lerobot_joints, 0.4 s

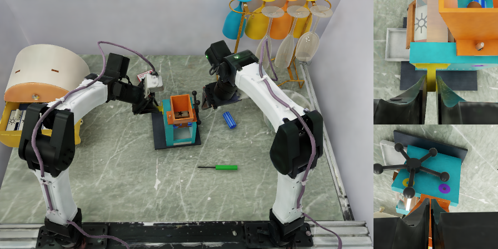R joints 26 111 104 -71 1 98, 367 -96 170, 20 8 -98, -93 -29 -22, 0. L joints -18 111 81 -28 49 51, 393 66 122, 10 -84 -54, -99 -12 0, 10. Camera -180 3 960, 52 -4 -85, -2 -100 3
{"right_j1.pos": 25.5, "right_j2.pos": 111.2, "right_j3.pos": 104.0, "right_j4.pos": -70.7, "right_j5.pos": 1.1, "right_j6.pos": 97.7, "right_grip.pos": 0, "left_j1.pos": -17.9, "left_j2.pos": 111.0, "left_j3.pos": 81.1, "left_j4.pos": -28.4, "left_j5.pos": 49.5, "left_j6.pos": 50.7, "left_grip.pos": 11}

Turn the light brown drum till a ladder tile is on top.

{"right_j1.pos": 25.9, "right_j2.pos": 111.0, "right_j3.pos": 102.6, "right_j4.pos": -68.5, "right_j5.pos": 0.5, "right_j6.pos": 98.8, "right_grip.pos": 0, "left_j1.pos": -18.3, "left_j2.pos": 111.2, "left_j3.pos": 81.2, "left_j4.pos": -27.2, "left_j5.pos": 50.4, "left_j6.pos": 50.9, "left_grip.pos": 0}
